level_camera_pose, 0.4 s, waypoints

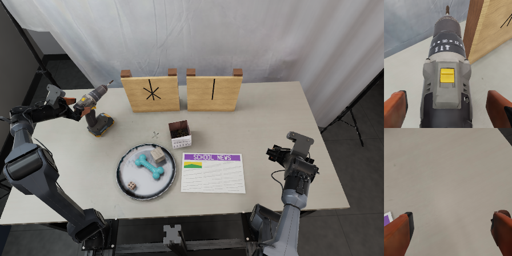R 343 739 339, 27 79 55, 90 -1 -43, 80. L -468 738 572, 46 58 68, 83 -1 -56, 80. Camera 942, 0 85 53, 100 0 0
R586685335527579555590499457080 L383685393546558568583499444080

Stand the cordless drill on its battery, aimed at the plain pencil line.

L386689398546558567582500443034
